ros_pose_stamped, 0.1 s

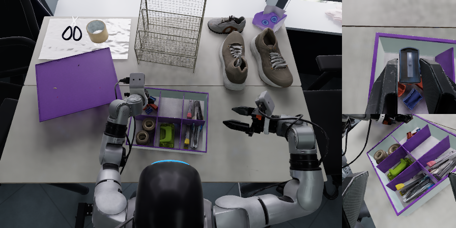R 285 -182 212, 36 85 -38, 72 -51 -46, 77. L 430 106 86, 69 -8 -72, -2 -100 8, 18. Camera -2 7 851, 41 -1 -91, 1 -100 1
right_pose: {position: {x: 0.2845, y: -0.1817, z: 0.2119}, orientation: {x: -0.788, y: -0.264, z: -0.369, w: 0.417}}
right_gripper: {position: 0.0768}
left_pose: {position: {x: 0.4301, y: 0.1058, z: 0.0860}, orientation: {x: 0.928, y: 0.004, z: 0.369, w: 0.042}}
left_gripper: {position: 0.0181}

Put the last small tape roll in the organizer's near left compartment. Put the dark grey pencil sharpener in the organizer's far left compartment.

right_pose: {position: {x: 0.2850, y: -0.2096, z: 0.2209}, orientation: {x: -0.778, y: -0.240, z: -0.385, w: 0.434}}
right_gripper: {position: 0.0780}
left_pose: {position: {x: 0.4359, y: 0.0983, z: 0.0805}, orientation: {x: 0.932, y: -0.007, z: 0.358, w: 0.048}}
left_gripper: {position: 0.0000}
